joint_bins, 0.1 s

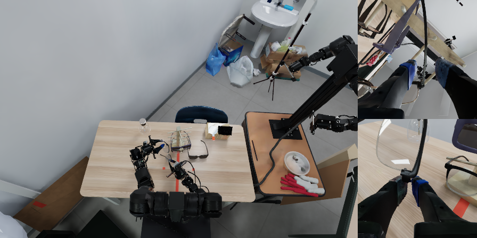R joints 9 5 -41 53 6 4 27, 323 52 98, 76 64 -13, 65 -76 2, 5. L joints -32 -5 -27 54 -75 33 78, 411 98 199, 54 -81 -22, 62 21 76, 23. Camera -117 7 1362, 53 -1 -85, 3 -100 3

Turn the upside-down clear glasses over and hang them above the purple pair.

128 135 122 135 133 126 125 0 129 127 128 130 128 130 130 67
